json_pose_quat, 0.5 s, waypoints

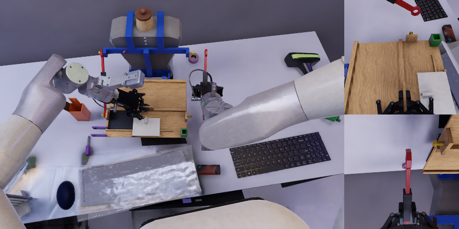R 461 -153 206, 72 -18 -67, 23 97 -1, 14. L 467 44 124, -16 -68 -71, -97 23 -1, 5. Camera 124 29 848, 38 -9 -92, -22 -98 0
{"right": {"position": [0.461, -0.153, 0.206], "rotation": [0.404, 0.104, 0.907, -0.053], "gripper": 0.014}, "left": {"position": [0.467, 0.044, 0.124], "rotation": [0.295, 0.572, -0.728, 0.238], "gripper": 0.005}}

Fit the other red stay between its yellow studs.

{"right": {"position": [0.474, -0.141, 0.193], "rotation": [0.397, 0.107, 0.910, -0.055], "gripper": 0.000}, "left": {"position": [0.469, 0.043, 0.132], "rotation": [0.314, 0.583, -0.717, 0.218], "gripper": 0.000}}
